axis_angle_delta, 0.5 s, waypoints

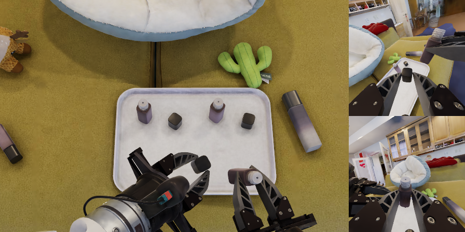R 352 -202 175, 95 28 9, 30 -93 -21, 24. L 383 -130 152, 60 -65 -47, -80 -51 -31, 25. Camera 117 -82 895, 44 -2 -90, -5 -100 0

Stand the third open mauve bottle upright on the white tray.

right position: 0.0 0.1 0.1; rotation: 0.68 0.22 0.70 0.1; gripper: 1.1
left position: 3.9 2.6 -8.6; rotation: -0.62 0.41 0.67 15.3; gripper: 1.1
